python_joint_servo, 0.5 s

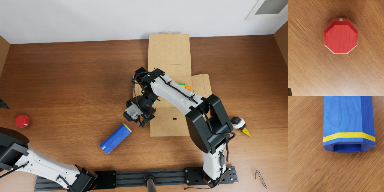R joints 34 121 91 -67 -43 -100, 244 59 91, -46 50 -73, 74 67 -1, 78. L joints 53 129 131 -90 1 1, 262 600 163, 4 3 -100, 80 -60 1, 77. Camera 68 20 797, 37 -1 -93, -4 -100 -1
right.servo_j([0.600, 2.120, 1.587, -1.169, -0.742, -1.754])
right.gripper.move(0.078)
left.servo_j([0.931, 2.252, 2.292, -1.563, 0.019, 0.013])
left.gripper.move(0.077)

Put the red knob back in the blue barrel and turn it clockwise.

right.servo_j([0.602, 2.131, 1.601, -1.169, -0.774, -1.757])
right.gripper.move(0.079)
left.servo_j([0.925, 2.281, 2.173, -1.468, 0.009, 0.005])
left.gripper.move(0.078)
